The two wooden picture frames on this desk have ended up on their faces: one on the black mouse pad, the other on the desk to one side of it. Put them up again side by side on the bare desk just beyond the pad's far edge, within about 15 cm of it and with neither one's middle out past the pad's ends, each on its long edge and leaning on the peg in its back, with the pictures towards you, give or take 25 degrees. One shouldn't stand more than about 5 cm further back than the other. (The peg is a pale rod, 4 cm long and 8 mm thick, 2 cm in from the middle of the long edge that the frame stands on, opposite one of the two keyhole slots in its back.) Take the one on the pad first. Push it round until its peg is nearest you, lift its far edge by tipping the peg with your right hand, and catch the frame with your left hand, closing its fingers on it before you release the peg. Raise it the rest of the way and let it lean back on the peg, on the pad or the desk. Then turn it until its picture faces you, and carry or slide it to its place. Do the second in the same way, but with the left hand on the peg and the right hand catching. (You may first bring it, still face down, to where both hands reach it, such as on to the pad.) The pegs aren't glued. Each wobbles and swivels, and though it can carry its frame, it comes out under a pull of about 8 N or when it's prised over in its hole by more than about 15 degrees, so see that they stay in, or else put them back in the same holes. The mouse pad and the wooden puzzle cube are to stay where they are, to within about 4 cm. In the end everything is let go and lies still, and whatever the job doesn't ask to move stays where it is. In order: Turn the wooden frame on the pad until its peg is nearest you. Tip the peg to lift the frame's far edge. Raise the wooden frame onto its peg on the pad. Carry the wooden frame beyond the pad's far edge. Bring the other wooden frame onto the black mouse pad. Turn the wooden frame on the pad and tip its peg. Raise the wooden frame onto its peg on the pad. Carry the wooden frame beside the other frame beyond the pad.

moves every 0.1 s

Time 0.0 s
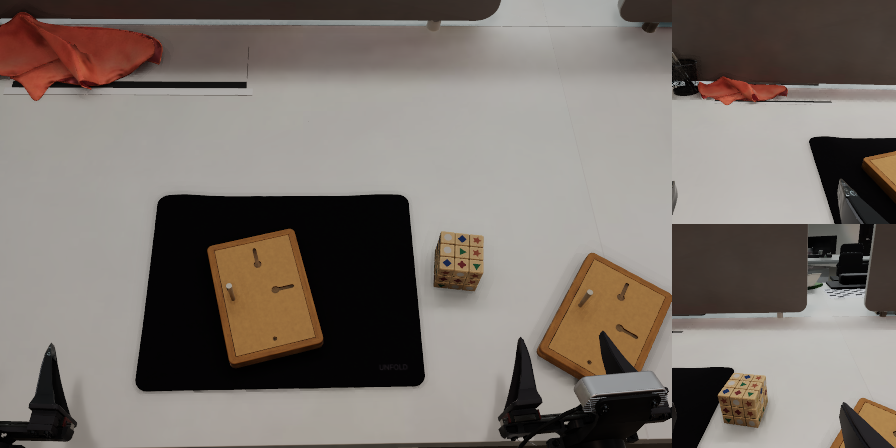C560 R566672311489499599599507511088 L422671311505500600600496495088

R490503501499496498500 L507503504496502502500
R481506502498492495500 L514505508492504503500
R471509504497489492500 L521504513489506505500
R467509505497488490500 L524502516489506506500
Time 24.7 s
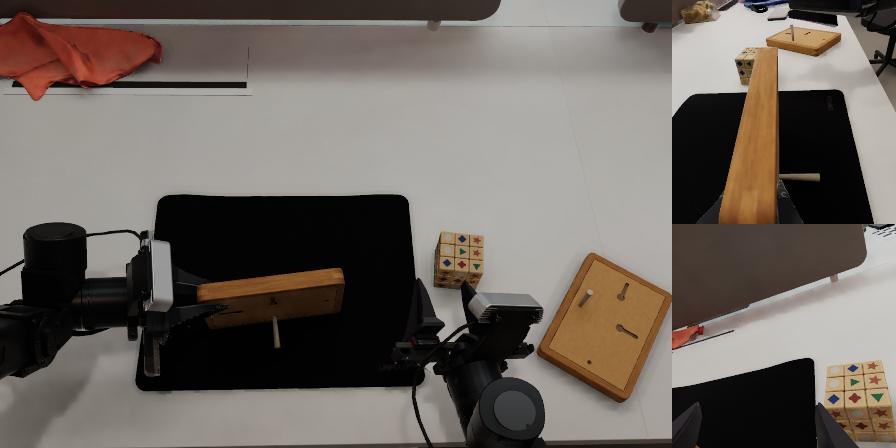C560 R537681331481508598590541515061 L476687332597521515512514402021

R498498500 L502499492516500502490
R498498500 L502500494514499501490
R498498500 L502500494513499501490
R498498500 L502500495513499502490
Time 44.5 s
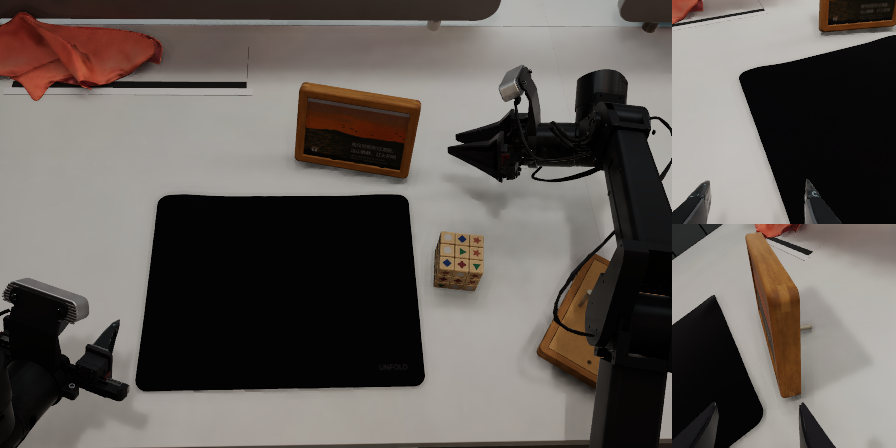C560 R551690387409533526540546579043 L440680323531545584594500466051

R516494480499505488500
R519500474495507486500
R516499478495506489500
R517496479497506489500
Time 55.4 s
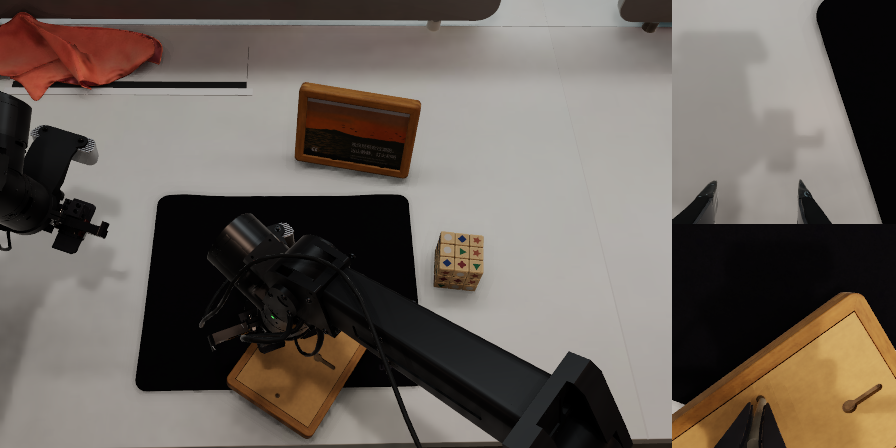C560 R490696324487596524594504534006 L424688356510595530594500467043

R475504520 L498502495496500501500
R478504520 L499501496497501501500
R481505520 L499502496
R483505520 L499502495
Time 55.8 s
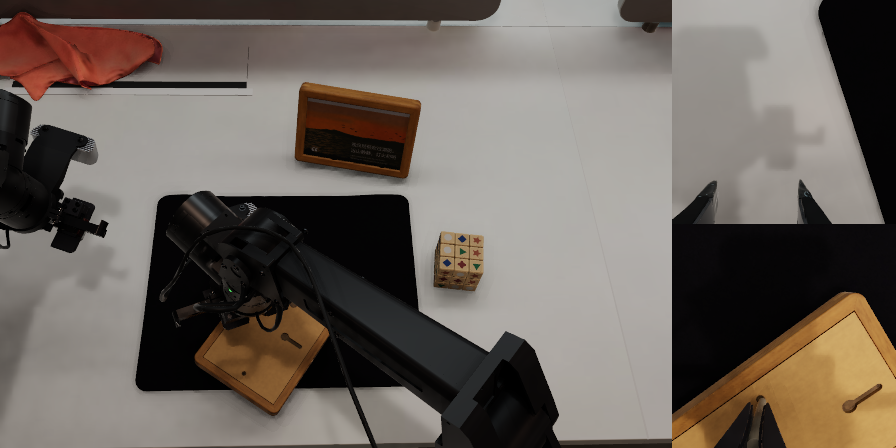C560 R480696331487596524594504534006 L424688356510595529594500466043

R485506519 L499502495
R491506514 L499501496
R495507512 L499501497
R496507510
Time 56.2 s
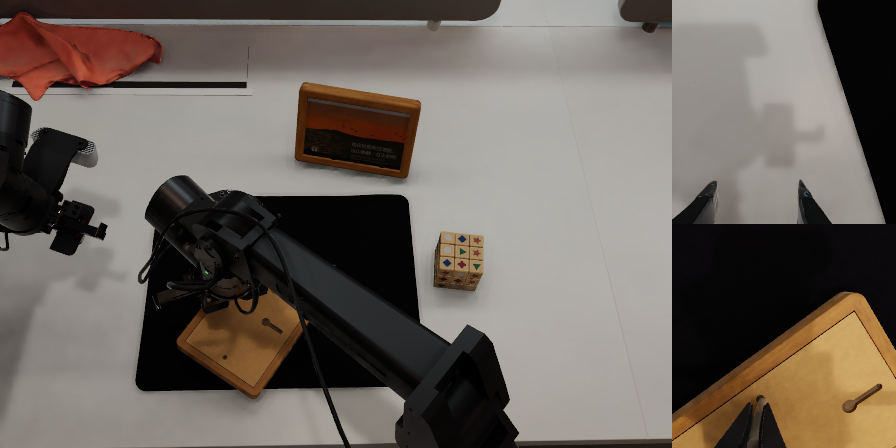C560 R475698336488596524594504534006 L424689355510596527594500466043

R497508509
R498507507
R499506507
R500507505
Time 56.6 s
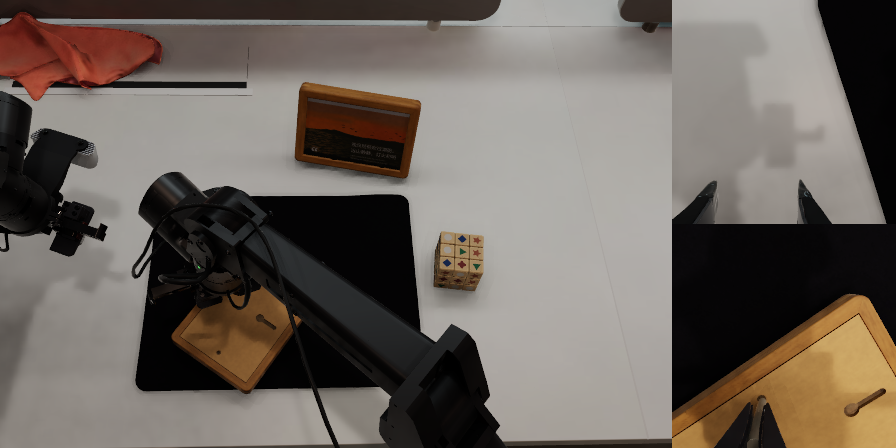C560 R473700338488597523594504533006 L424689355510596527594500466043

R501509503
R502509503
R502508502
R503505502
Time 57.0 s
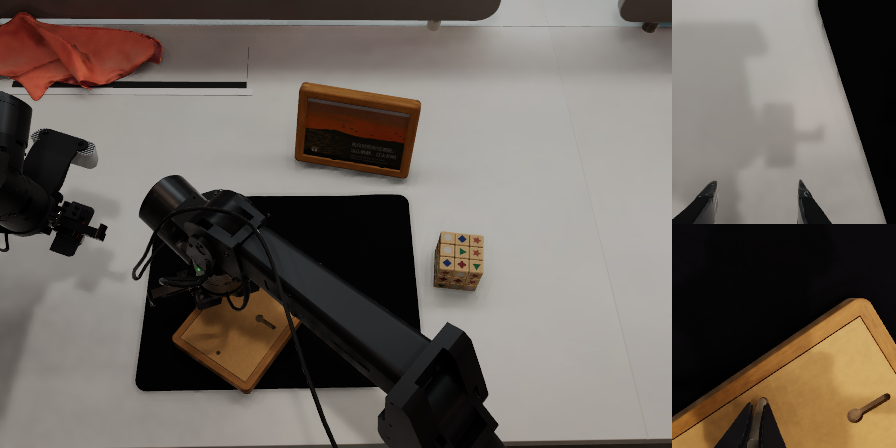C560 R473702338488596524594504533006 L424689355510596527594500466043

R503503501
R504502501
R504503501
R504502501
R504502501
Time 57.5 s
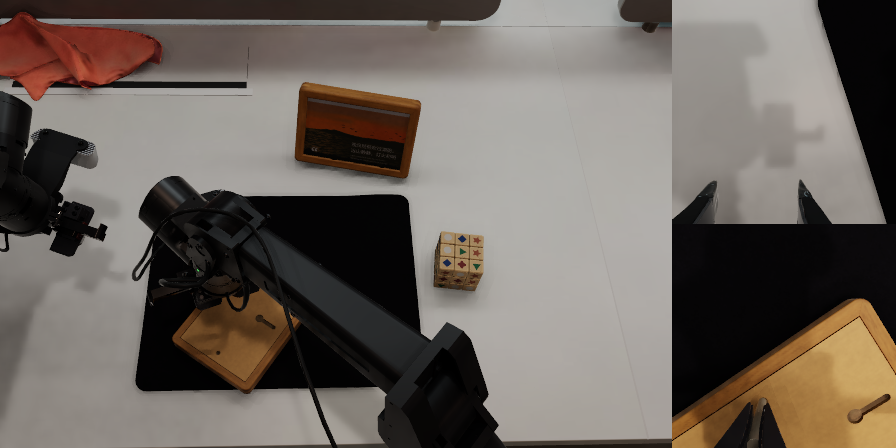C560 R473702339488596524594503533006 L424689355510596527594500466043

R503502501
R503501501
R503501501
R503501500
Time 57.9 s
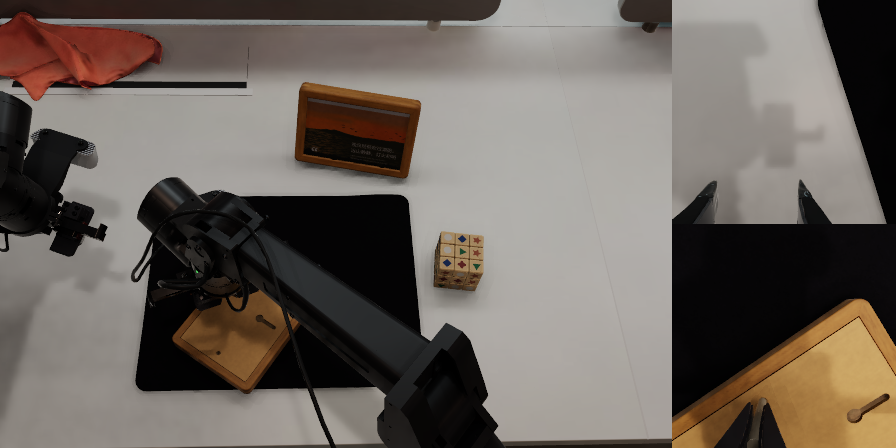C560 R473702339489596525594502534006 L424689355510596527594500466043

R502501500
hold
hold
hold
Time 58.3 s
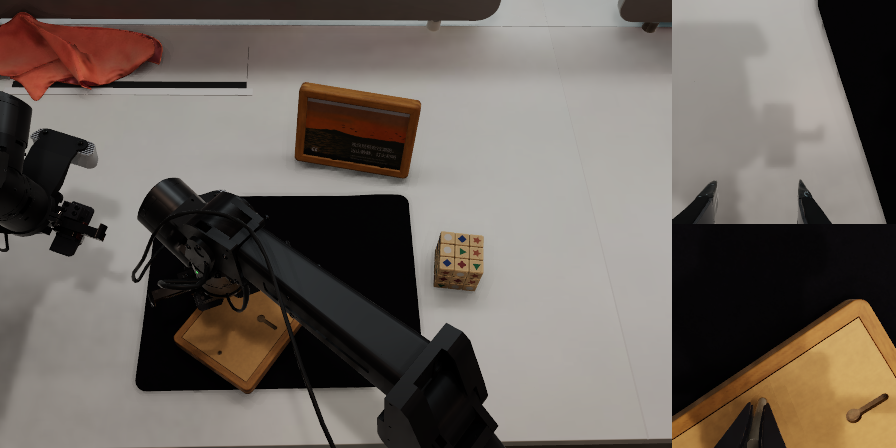C560 R473702339490596525594501533006 L424689355510596527594500466043

hold
hold
R499501499500500501531
R499501499500500501531
R498499500500499501523
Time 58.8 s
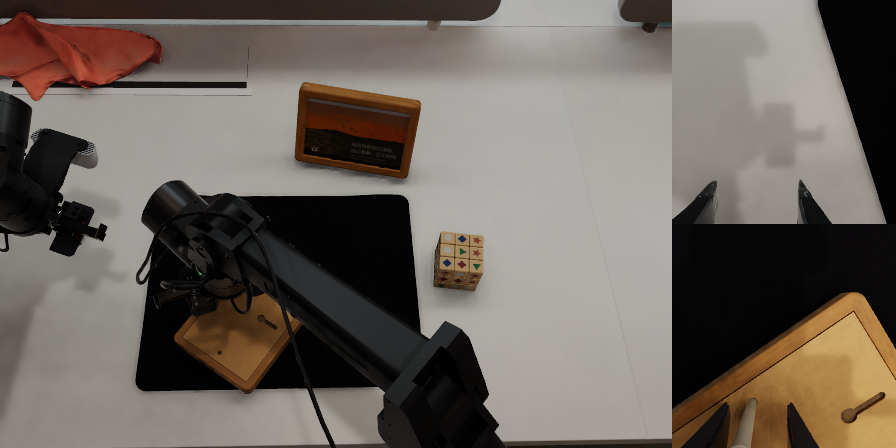C560 R475704339491597524595500532033 L424689355510596527594500466043

R495495502501499503505
R495497500
R497499499
R498498499
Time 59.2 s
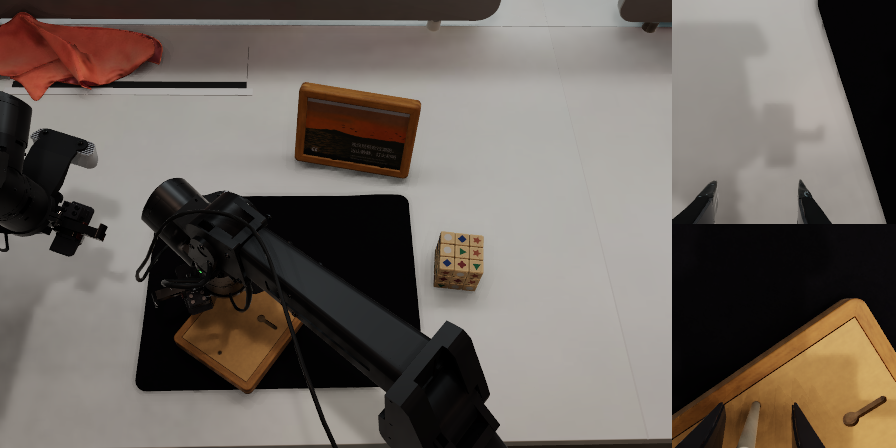C560 R474703339490596525595502532035 L424689355510596527594500466043

R498495499
R499493500
R500482499501500500500
R501474498502500500500
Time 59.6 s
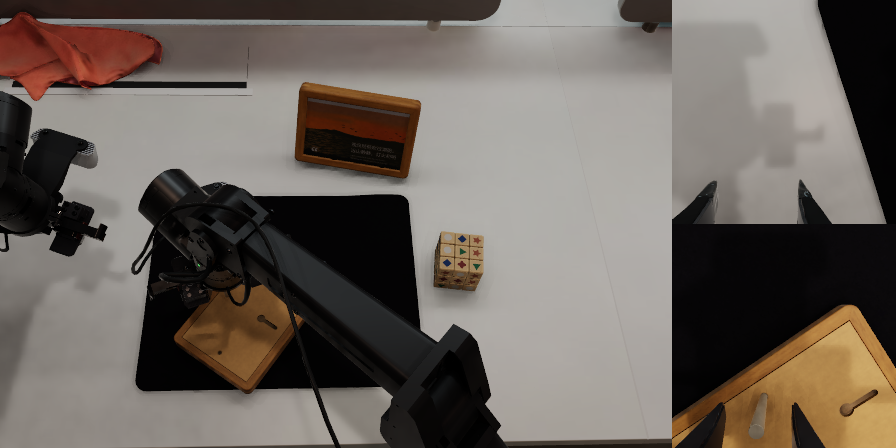C560 R473698339487596526594503533035 L424689355510596527594500466043

R501476493507501501500
R502480488511501502500
R498486483516502505464 L507500499
R494492479518503507464 L513501497
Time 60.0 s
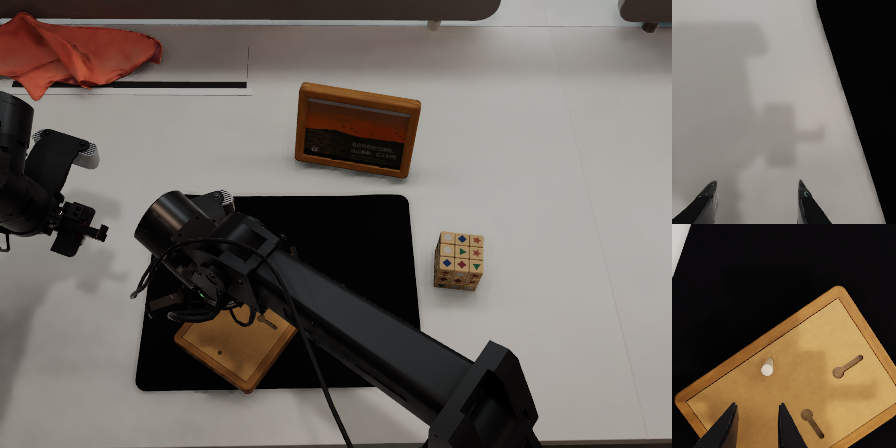C560 R474692332485591538594501534012 L425689354510596526594500465043

R494499478517503507478 L526501494
R494500480516503506500 L534501492
R496498486513503505500 L532501494
R497498487512503505500 L531501494
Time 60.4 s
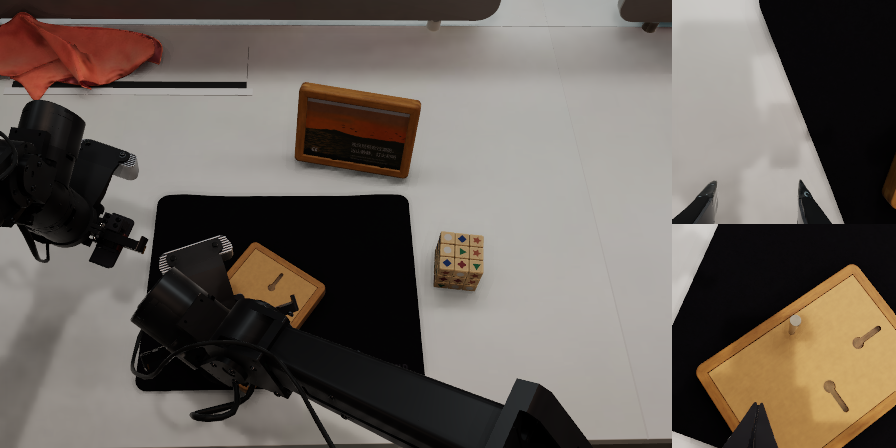C560 R473693323480583553594502533000 L437690351510596526593500464043

R498499485512503505500 L532501494
R498500483512503505500 L535501493
R497499482513503505500 L537501493501498498500
R498499483513504505500 L536501492501498499500
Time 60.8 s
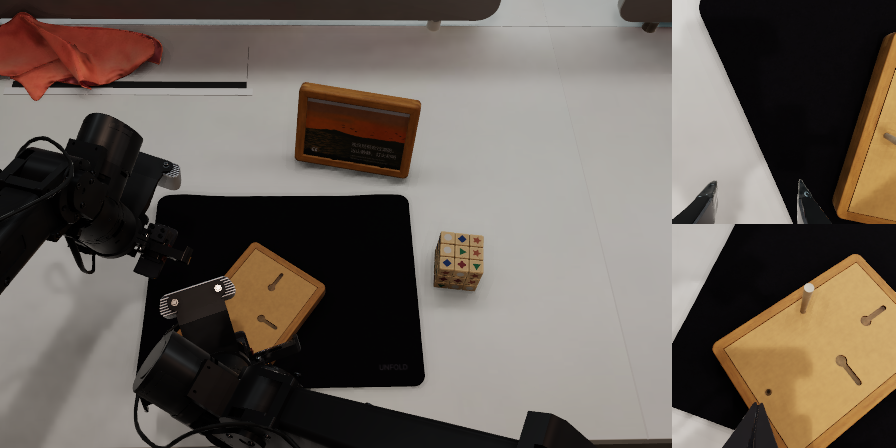C560 R473694315477574563595502533000 L450690348510596526593500464043

R498499483513504505500 L535501492
R498500485512503505500 L535502493
R499500487511503505500 L531503495
R500500490510503504500 L527503496
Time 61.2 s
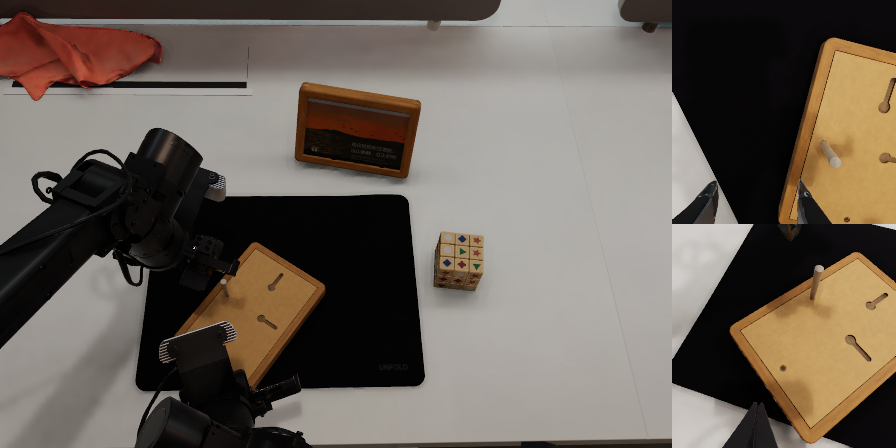C560 R472695308474564573595502532000 L463690345510596527593500464043

R500499493509503504500 L522502497500498499500
R500499497506503503500 L514501499
R500500499505503502500 L511502499
R501502500505503502500 L511502499
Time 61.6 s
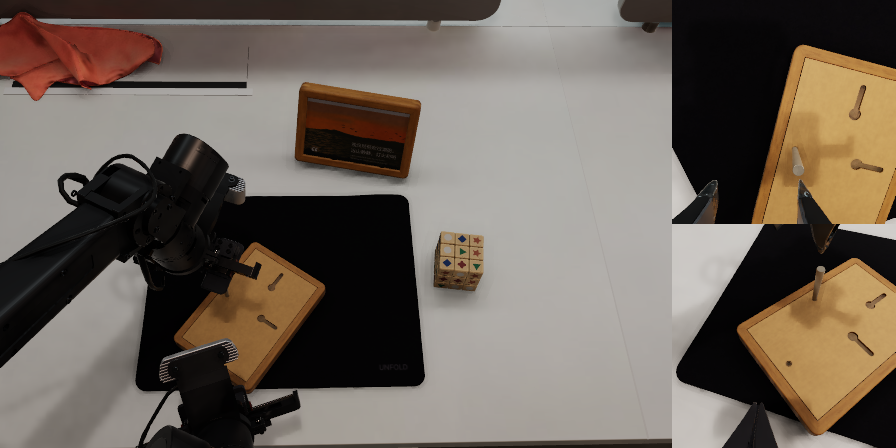C560 R472695306473558577595503531000 L468690344510596527594500465043

R502504499505502501500 L512502498
R502504500504502501500 L510502499
R501504500504502501500 L508502499
R501504500504502501500 L507502499
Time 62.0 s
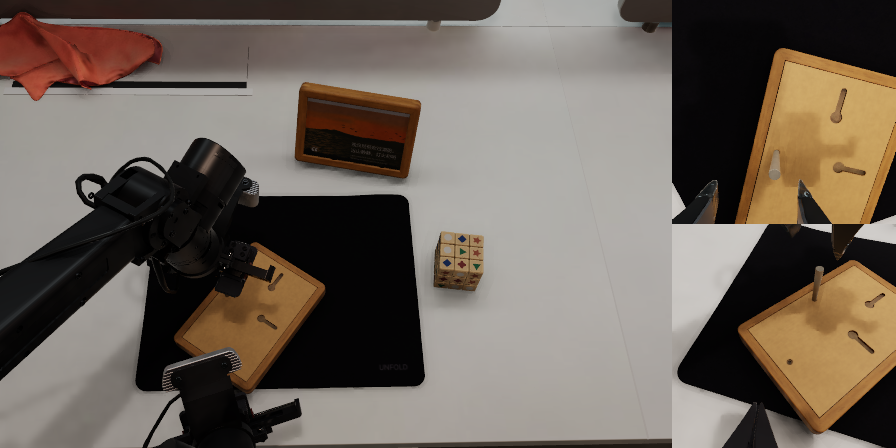C560 R472696305472554579595505531000 L472691343511596527594500465043

R501505500503501500500 L508502499
R501504500503501500500 L507502500
R502503501 L504502500
R502503502 L501502501
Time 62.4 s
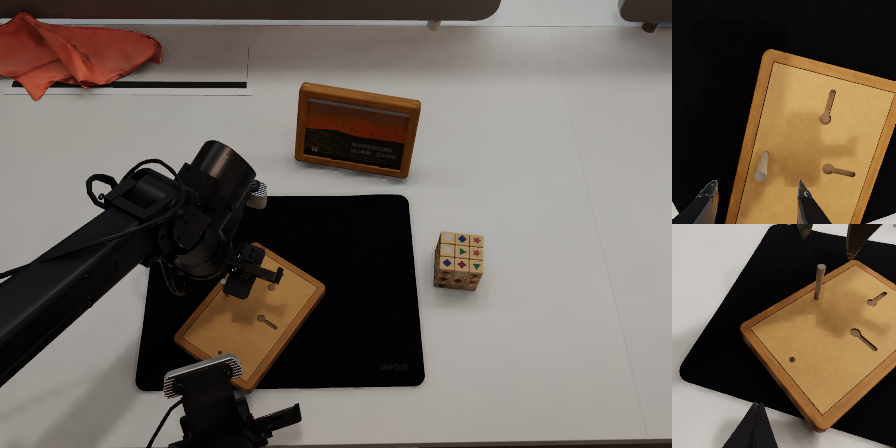C560 R472696305471553580595505531000 L474691342511596527594500465043

R502503502 L500502501
R502502502 L500502501
R502503502 L500502501
R502502501
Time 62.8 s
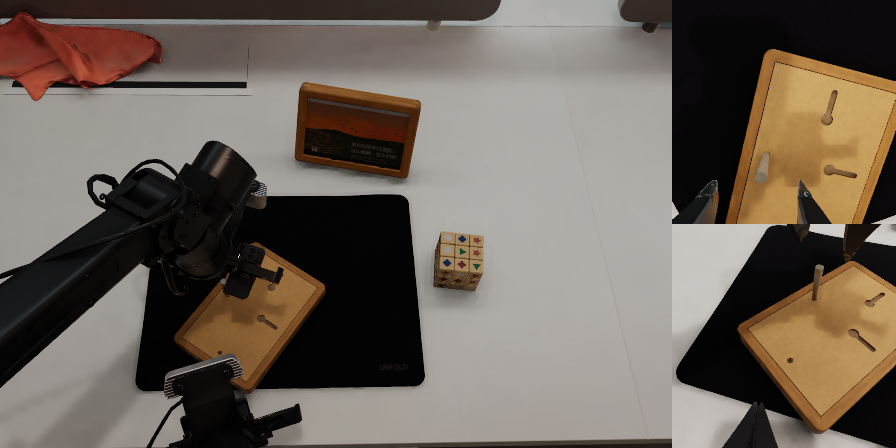C560 R472697305472552581595504530000 L473691343510596527594500465043

hold
hold
hold
hold
R499509503 L500508500
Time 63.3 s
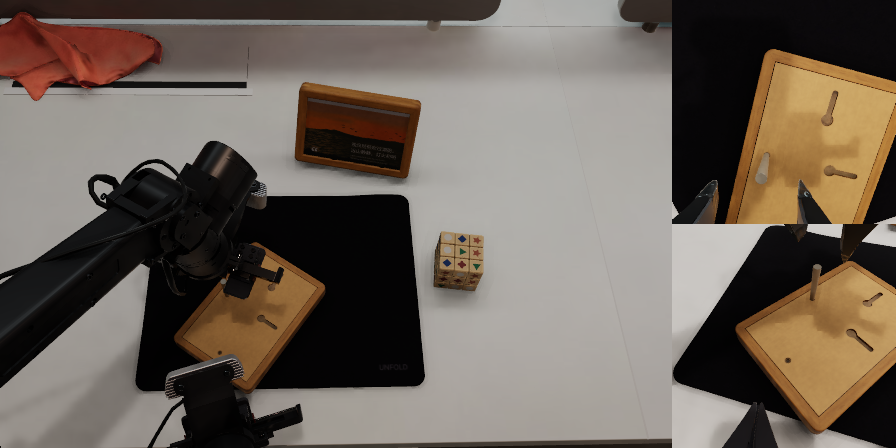C560 R472697305472552581595504530000 L473691343510596527594500466043

R499518505 L500516500
R499527506 L499523500
R497530507 L499526501
R496526505 L500522502
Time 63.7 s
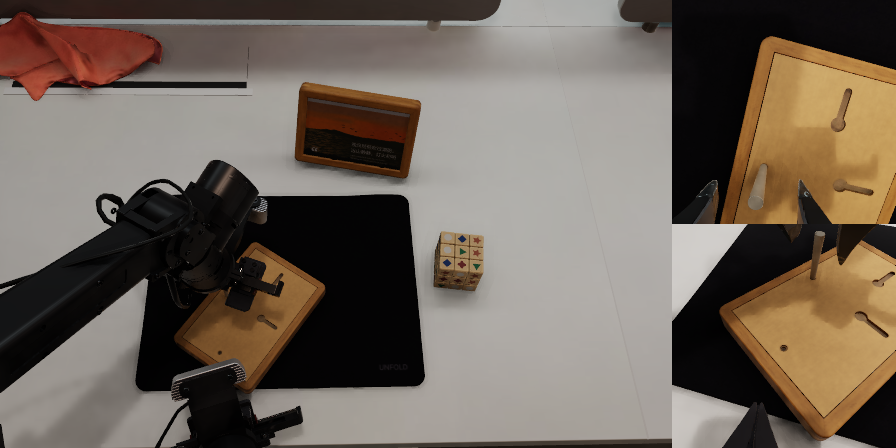C560 R472707308474552582596502529000 L473700342509596526594500466043

R497520503 L500516502
R498510502 L500509502501500499460
R499504502 L500505501501500500460
R500501503 L500502501500500500472
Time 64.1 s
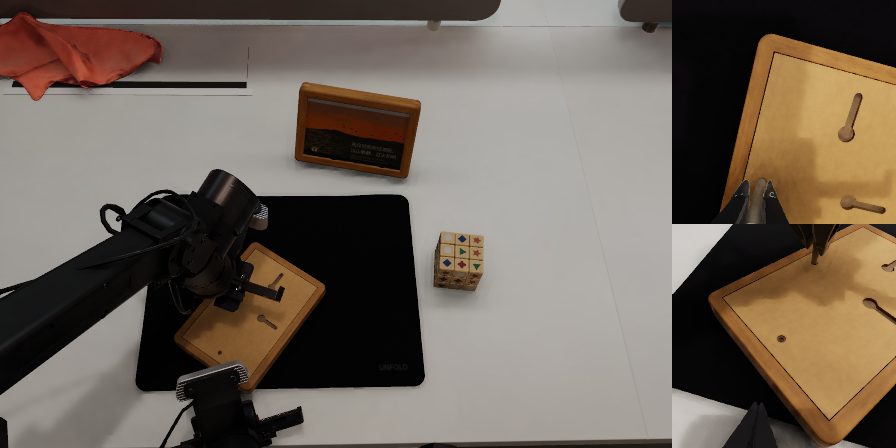C560 R472711309474551582596503529000 L473703342510596527594500466008

R500501503 L499502500500500500491
R501501503 L499501500500500500495
R501500502
R502500502 L500499500
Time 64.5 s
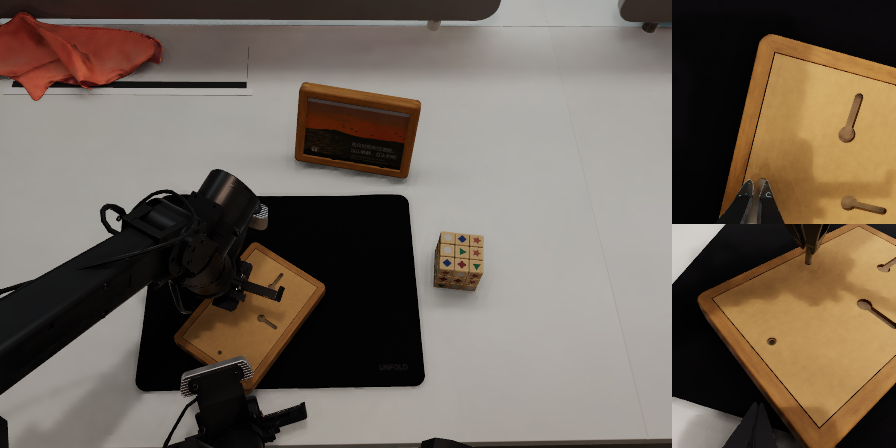C560 R474712310474552582596503529000 L473703342510596527594500466006

R504499503499498501500 L500498500
R512499504499494503500 L499497500
R519498504500491505500 L499497500
R526498509501490506500 L499497500500499500496
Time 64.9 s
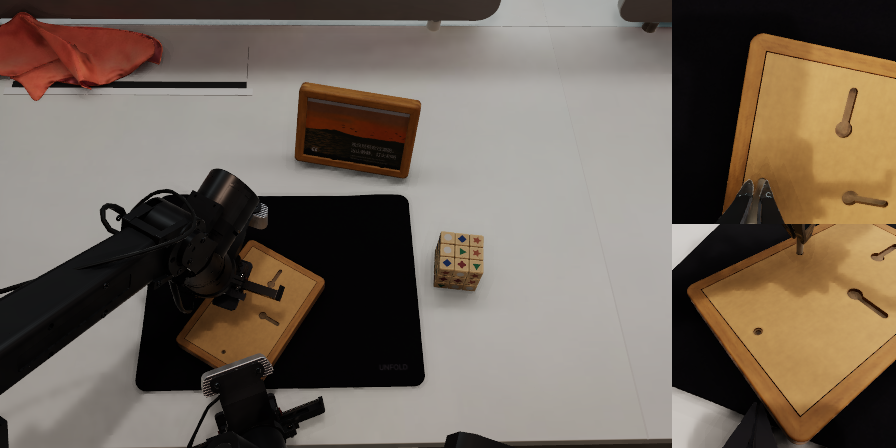C560 R479712310465552578593507537000 L473703343510596528594500466006

R529498513501490506500 L499498500
R529498517501489505500 L499498499499498500496
R530499520500489504500 L500498498
R528498523500488504500 L500499497
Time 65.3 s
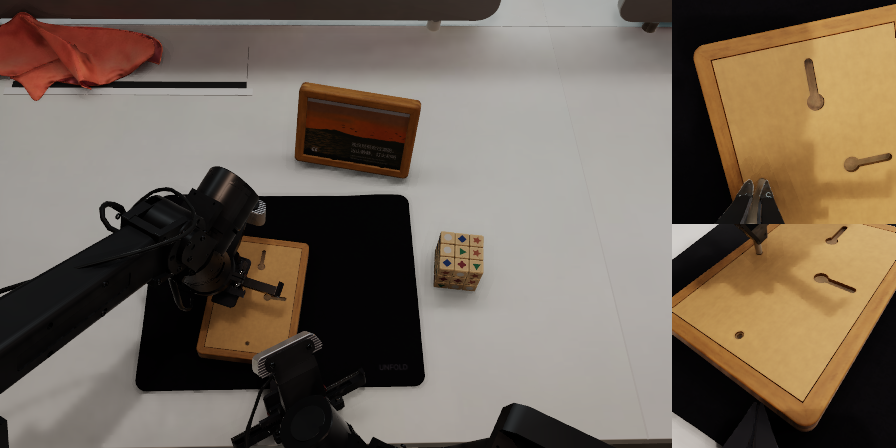C560 R489712316450549571585515550000 L472702343508596528595502468006

R526498525499488504500 L501500497
R523498527498489503500 L502500498499499499496
R521499529498489502500 L502499498
R517499530497488502500 L503499499
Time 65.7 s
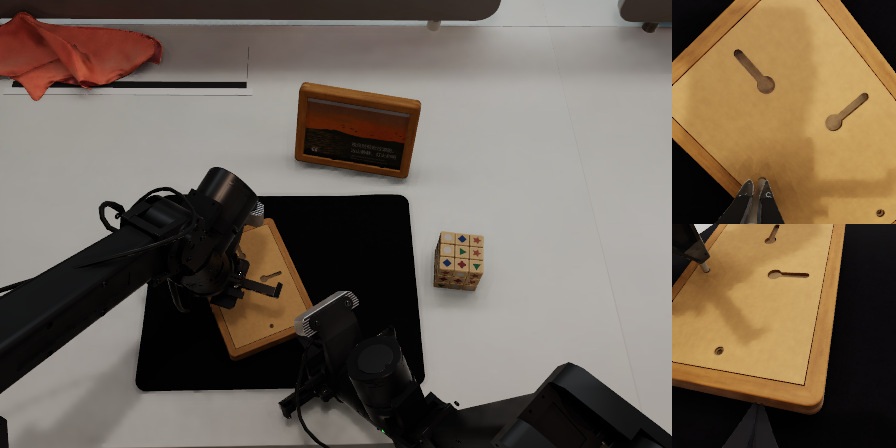C560 R498712326439549562577520560000 L472702342508596527595501469006

R513498530496487502500 L502499500
R507499529495486502500 L502499501501499499496
R502499527495486502500 L502499502
R498499515497489501500 L501499502
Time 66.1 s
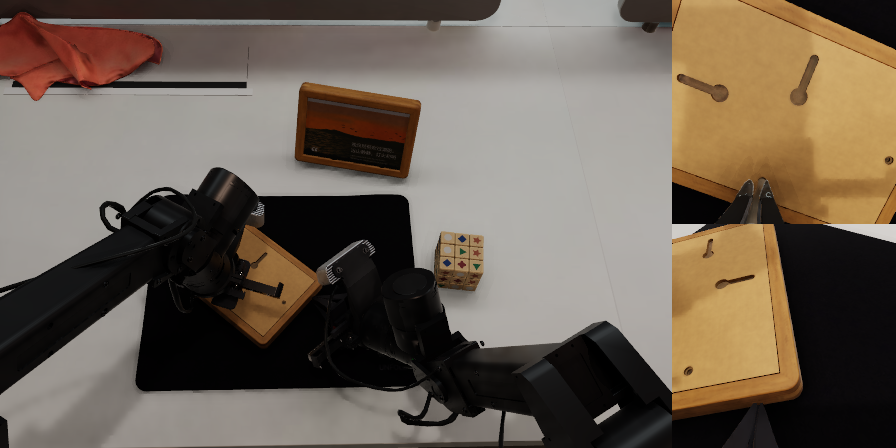C560 R503712339432552552570525567000 L472702342508596527595501470006

R496499511497490501500
R494499511496491501500
R494499512496491501500 L501500501500499499496
R494499508497492501500
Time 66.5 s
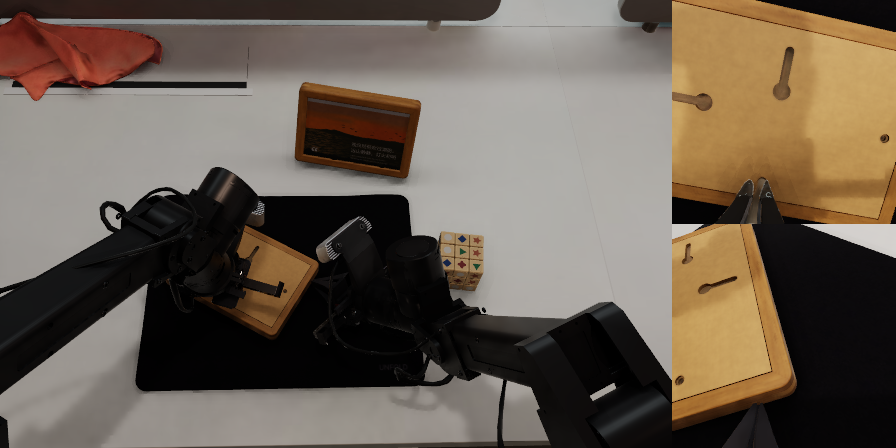C560 R503712345428554545565527571000 L473702343508596527595500470006

R495499503498493502500
R494499502498494502500
R494499503497495501500
R494499503497495501500
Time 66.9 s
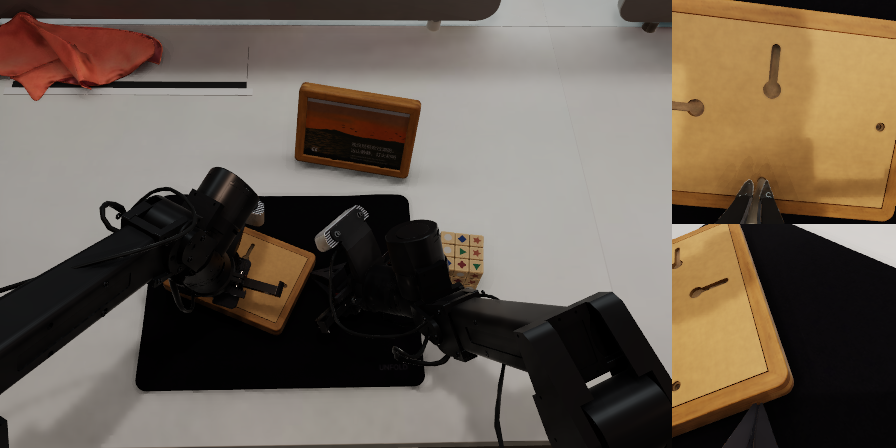C560 R502712348427555541562528573000 L473702343509596527595500470006

R494499503497494501500
R493499503498494502500
R494499500498495502500
R495499497498496502500
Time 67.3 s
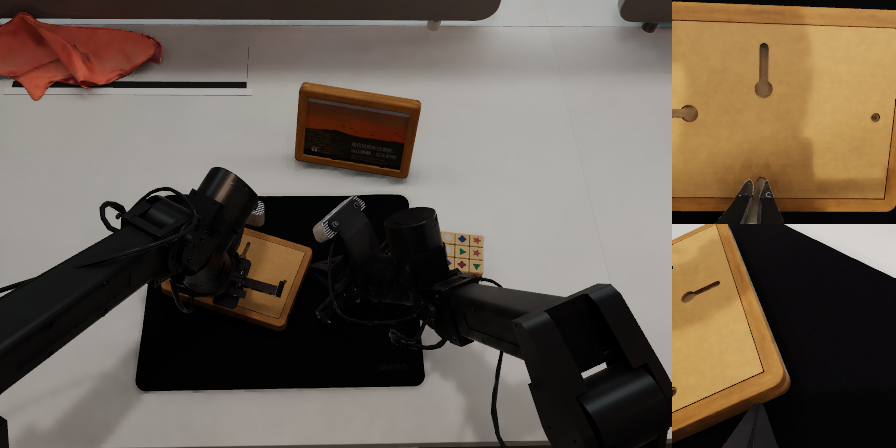C560 R502712350426555538560529574000 L473702342509596527596500470006

R495499496499497501500
R495499496499497502500
R495499496499497502500
R495498496499497502500
R495499496499497501500
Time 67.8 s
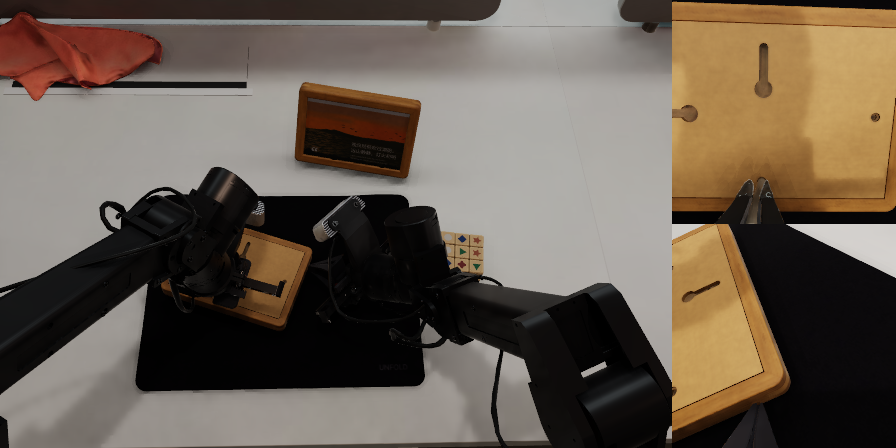C560 R502712350426555538560530574000 L473702342509596527596500470006

R496499496499497501500
R496499496
R496499496
R497499497
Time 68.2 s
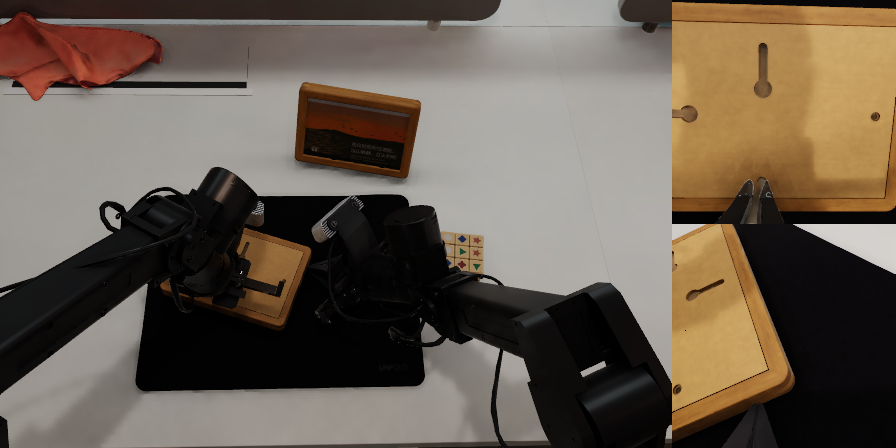C560 R501712349425555536558530575000 L473702342508596527596500470006

R498499498
R499499499
hold
hold
R504494498 L500500500501499500496
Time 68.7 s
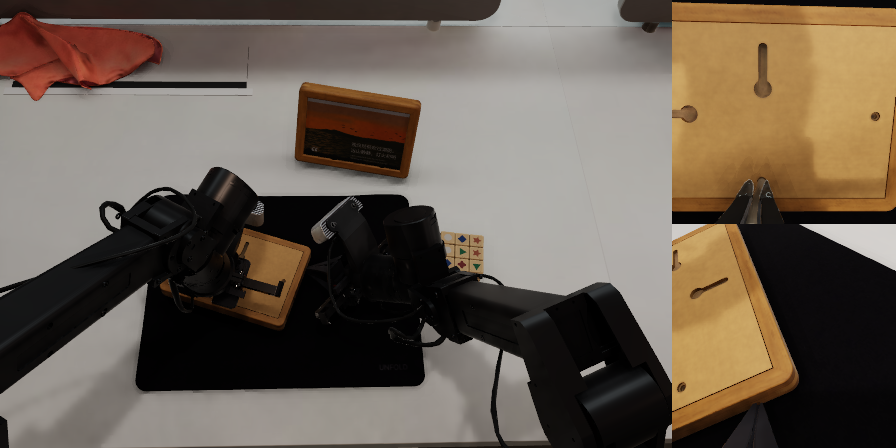C560 R501711349424555535558531576000 L472702343508596527596500471006

R509489497 L500500500502500499496
R513484496497498501500 L500500499507500498496
R519484501496499501500 L498498498511500497496
R517486501493498501540 L498497497515500496496
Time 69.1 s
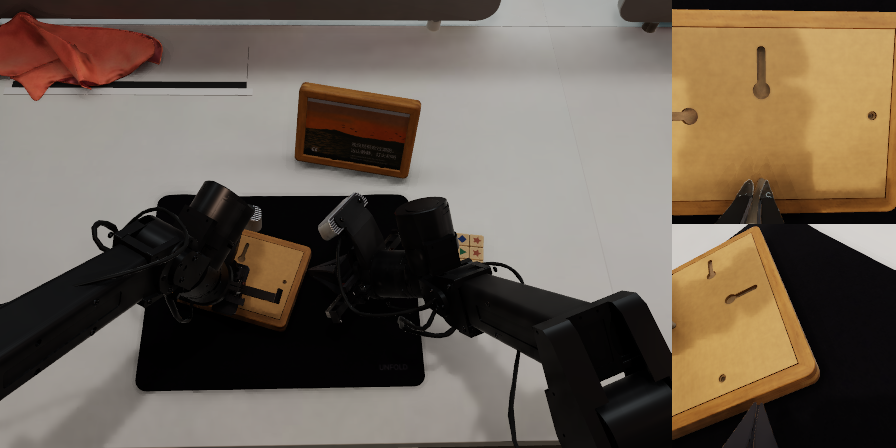C560 R503706346420553527551537577005 L473702342512593536595499470006

R513487500492496500540 L497496497518500495496
R508487499491495500540 L496495498520499494496
R506487499491495501532 L496494498520499494496
R505489498491495501519 L495494497520499494496
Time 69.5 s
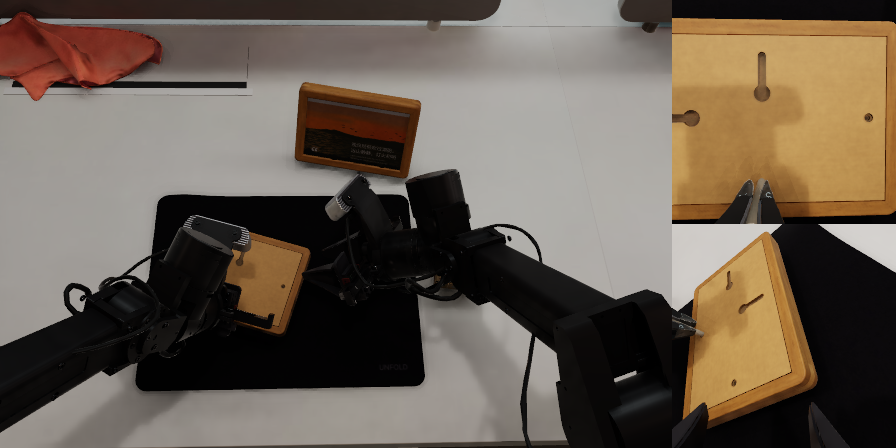C560 R503699345416552514542547578057 L472702339520581555595497470006

R506491498490495500507 L495494496521498495496
R506491497490495500500 L495495495521498495496
R506490497490495500500 L494496495521498495496
R505490497490495501500 L494497495520499494496
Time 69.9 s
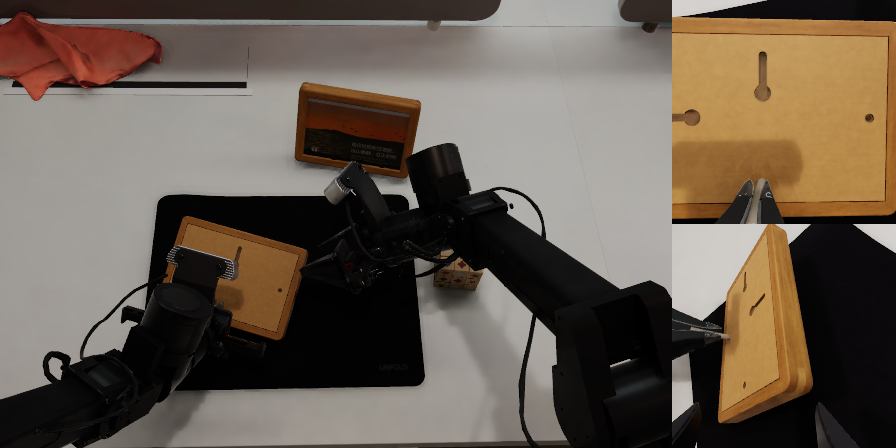C560 R502693344413550500533557575061 L471701336525563573595498469006

R506491497490495500500 L494497495519499495496
R507496498493497499500 L495497497513498497496
R507498498494498499500 L495498497511498497496
R506497499495498499500 L495499497511498497496
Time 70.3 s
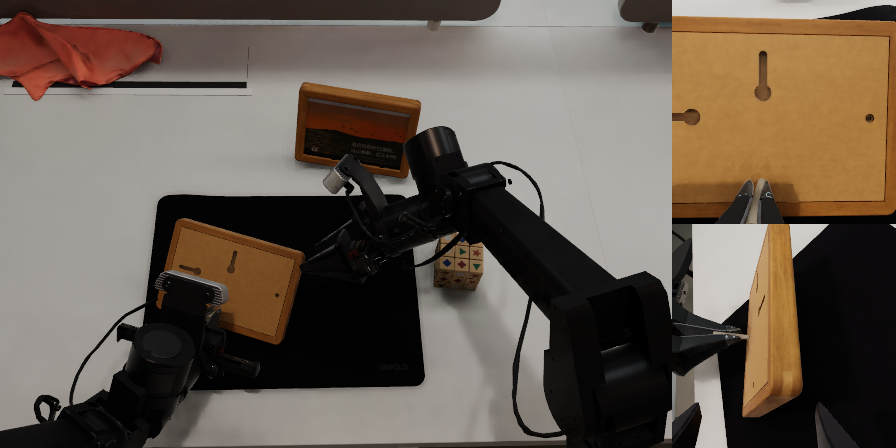C560 R502689343413548490527564572061 L471700333529550582595497469006

R506496500495498499500 L495498497512498497496
R506497500495498499500 L495499498510498498496
R506498499495498499500 L495499497510498498496
R506497499495498499500 L494499496510498498496
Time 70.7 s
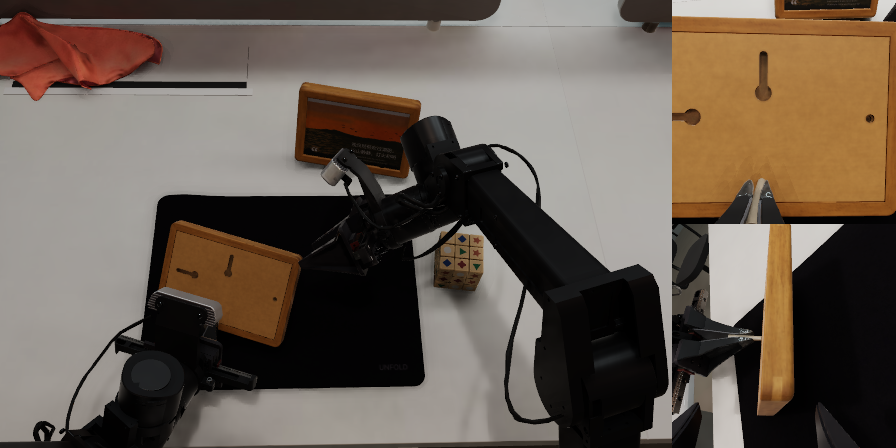C560 R502686342412545484522568570061 L470701332530538587595497469006

R507498499495499499500 L495499497509498498496
R507500500497500498500 L495499499506498499496
R507503501498501498500 L496499500503498500496
R507503502 L496499500
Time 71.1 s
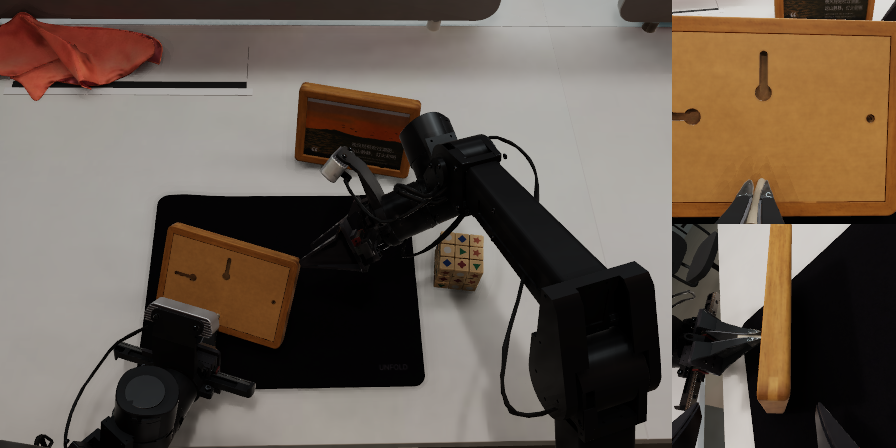C560 R502685342412544481520570568061 L470701331530533589595497469006

R507504502499502498500 L496499501
R507504503500502497500 L496499501
R505503502 L496499501
R504503502 L496499501
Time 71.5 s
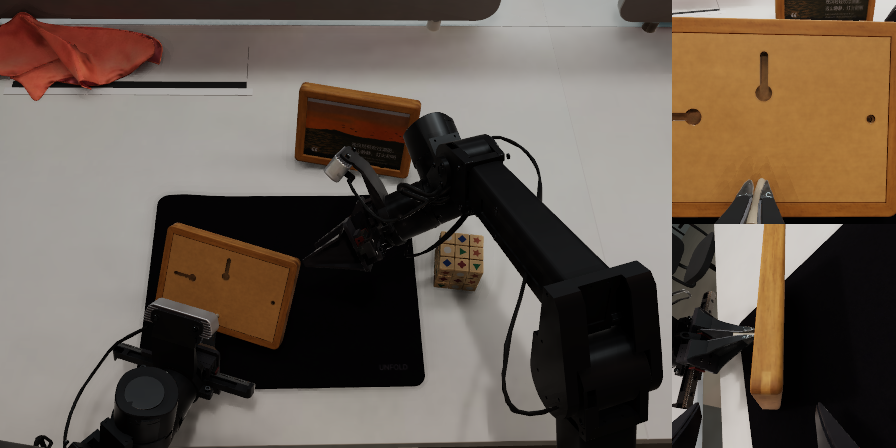C560 R503686342413545482522570568061 L470701331530533589595498469006

R502502500 L497499501
L498499501
hold
hold
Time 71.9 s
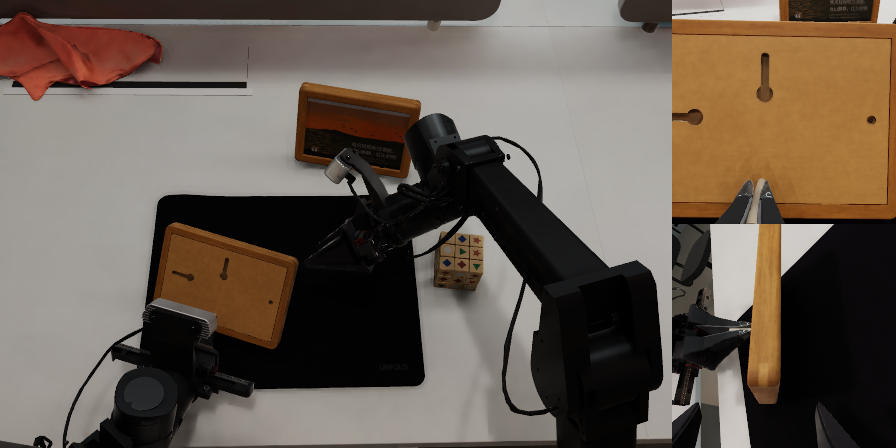C560 R503686342413546482523570567061 L469700331529533590595498470006

hold
hold
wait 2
R494503499499500501500
R488507498498500501500
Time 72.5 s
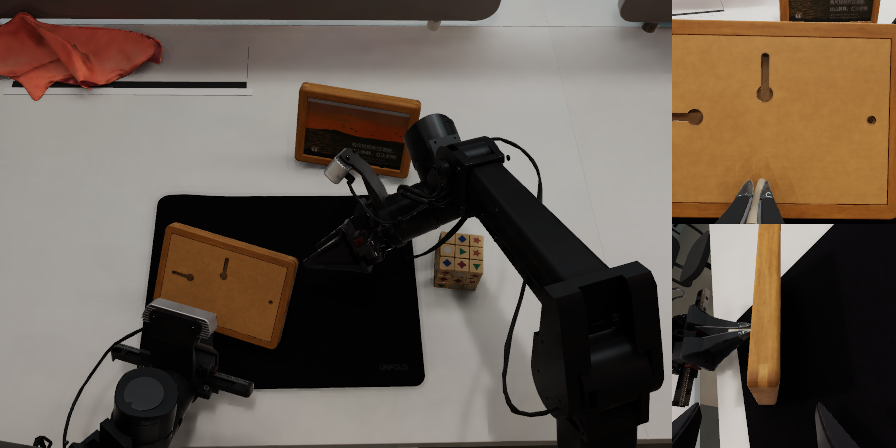C560 R502687342413546482523570567061 L469700331529533590595499470006

R481510497497500501500
R480510496
R484510497
R487509499
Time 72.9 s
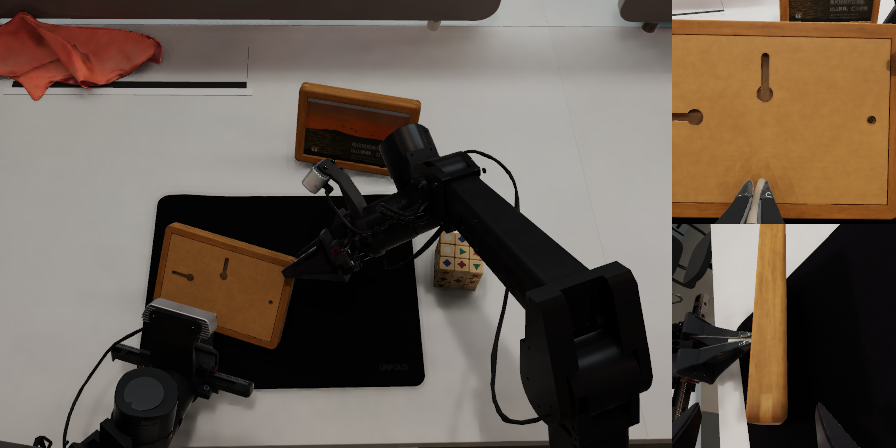C560 R496689340413545481523572566061 L469700331529533590595499470006

R488508500
R489509499
R491509499
R493508499
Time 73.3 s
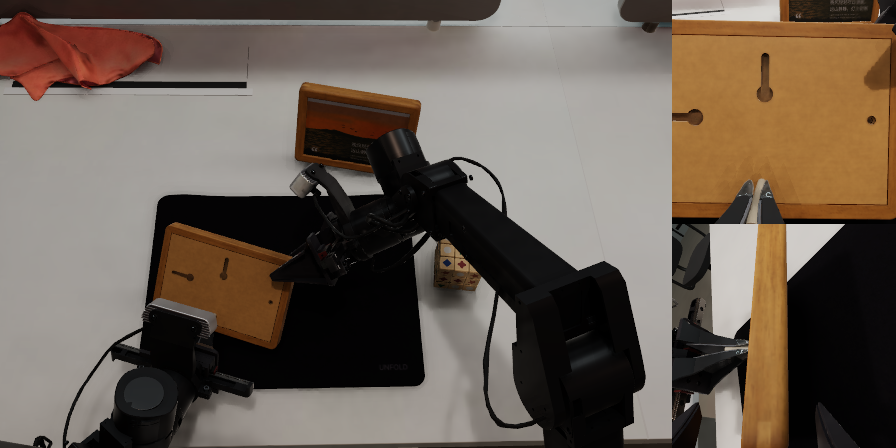C560 R493691340413545481523572566061 L469700331529533590595499470006

R493507499
R492507499
R493507499
R496506500
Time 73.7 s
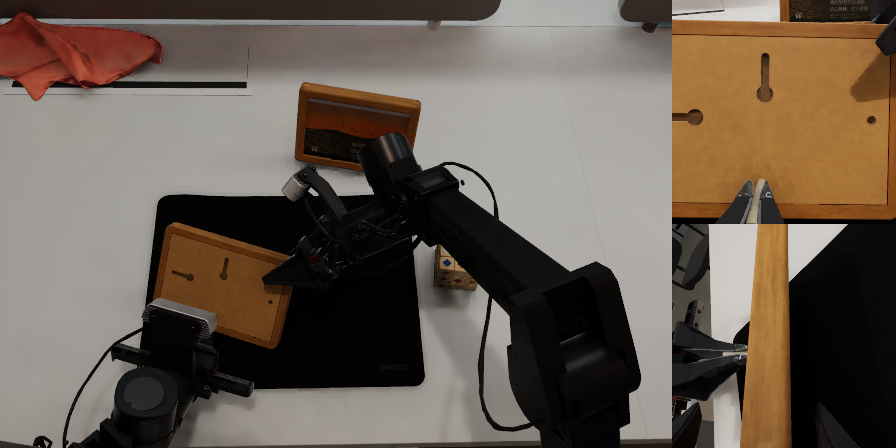C560 R491692339413545481523572566061 L469700331529533590595499470006

R498505500
R499504500499500500460
R499504500499500500460
R499504500499500500460
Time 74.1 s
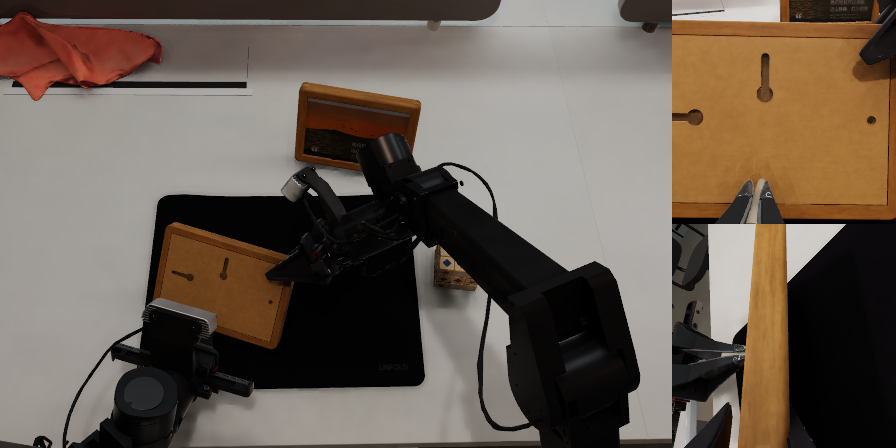C560 R491692340413545481523572566025 L469700331529533590595499470006

R499504500499500500471
R499502499499500501480
R499502499499500501480
R499502499500499500480
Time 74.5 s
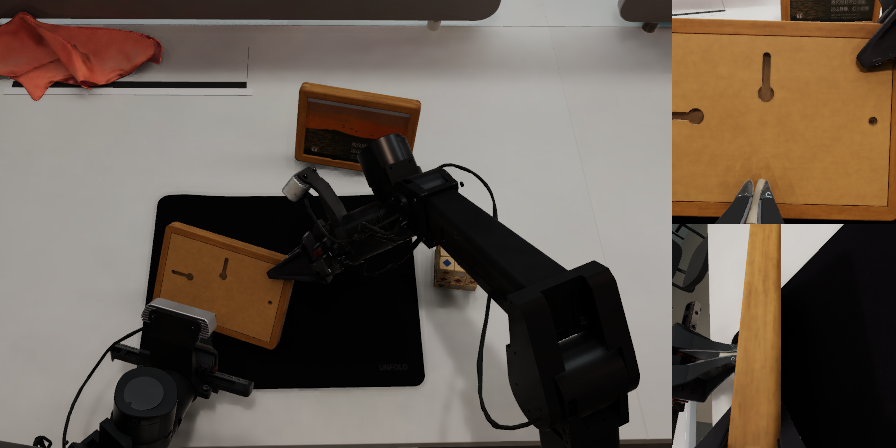C560 R491693340412544482523572565021 L469700331529533590595499470006

R499501499
R499501499
hold
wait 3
L500500500500501500532
